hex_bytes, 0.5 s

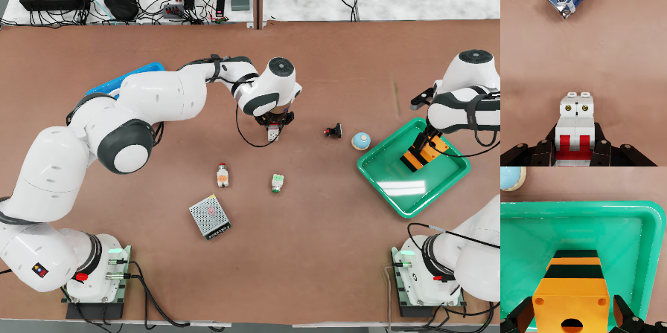R 565 947 426, 14 97 -20, 81 0 59, 89. L 60 1022 536, -1 100 0, 100 1 1, 38. Camera 1064, -2 94 35, 100 3 0

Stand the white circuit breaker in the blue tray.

7C780274280080080000084A75C63D800800800FFF
